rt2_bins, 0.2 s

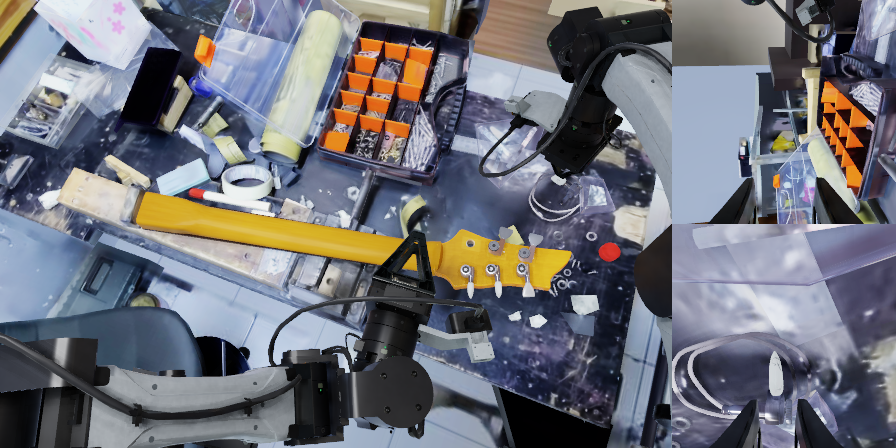R 454 -169 49, -7 -12 -99, 84 -54 0, 19. L 239 34 192, 99 -12 -10, -11 0 -99, 29. Camera 70 40 721, 32 16 -93, 20 -97 -10

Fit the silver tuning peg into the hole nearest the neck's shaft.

0 126 127 123 128 129 138 206 128 128 128 128 128 128 177
